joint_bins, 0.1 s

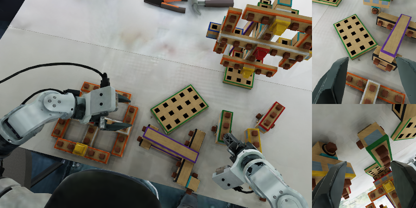R joints -2 -78 3 -30 -42 -19 46, 269 -202 86, 58 17 -79, 35 83 43, 54. L joints -37 78 -12 -33 -60 45 -39, 260 81 161, 31 -76 -57, -95 -31 -10, 57. Camera 90 -33 687, 37 9 -92, 24 -97 0

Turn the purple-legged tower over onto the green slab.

133 130 122 133 138 129 125 173 111 114 110 130 139 134 121 173
